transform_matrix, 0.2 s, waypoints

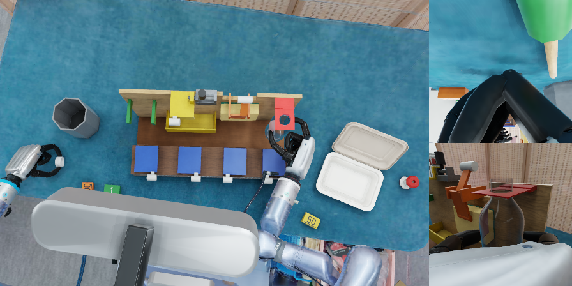R 456 -175 180, 74 67 1, 67 -74 -1, 55, tips -19 88 125, -34 129 146, -35 76 91, -47 74 74, -60 69 60. L 287 442 17, 12 -76 -64, 99 16 0, 29, tips 9 94 119, 30 115 146, 31 83 91, 43 85 73, 56 79 58. Camera 228 -37 1107, 17 3 -98, 16 -99 0
right matrix: 0.004 0.674 0.738 0.456 -0.014 -0.738 0.674 -0.175 1.000 -0.013 0.006 0.180; gripper: 0.055; thumb: -0.019 0.088 0.125; index: -0.034 0.129 0.146; middle: -0.035 0.076 0.091; ring: -0.047 0.074 0.074; little: -0.060 0.069 0.060
left matrix: -0.097 0.988 0.122 0.287 0.636 0.156 -0.756 0.442 -0.766 0.004 -0.643 0.017; gripper: 0.029; thumb: 0.009 0.094 0.119; index: 0.030 0.115 0.146; middle: 0.031 0.083 0.091; ring: 0.043 0.085 0.073; little: 0.056 0.079 0.058

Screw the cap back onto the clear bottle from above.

right matrix: 0.004 0.676 0.737 0.456 -0.013 -0.737 0.676 -0.176 1.000 -0.012 0.006 0.180; gripper: 0.039; thumb: -0.019 0.086 0.126; index: -0.034 0.128 0.146
left matrix: -0.091 0.989 0.115 0.285 0.637 0.147 -0.757 0.441 -0.766 0.005 -0.643 0.016; gripper: 0.020
